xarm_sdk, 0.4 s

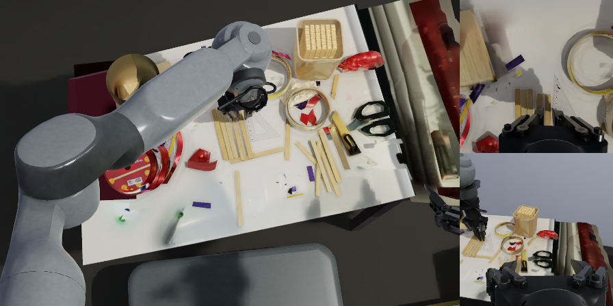R 292 -349 248, 78 18 -60, 24 -97 3, 89. L 510 -46 13, 0 0 -100, 11 -99 0, 16. Camera 121 22 1121, 28 -3 -96, -11 -99 0
right.set_servo_cartesian([291.8, -349.4, 247.7, 177.6, -53.2, 16.1])
right.set_gripper_position(850)
left.set_servo_cartesian([510.3, -46.1, 13.0, -179.9, -0.2, 6.6])
left.set_gripper_position(149)

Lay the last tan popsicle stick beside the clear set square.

left.set_servo_cartesian([469.5, -40.3, 37.7, -180.0, 0.1, 4.7])
left.set_gripper_position(204)
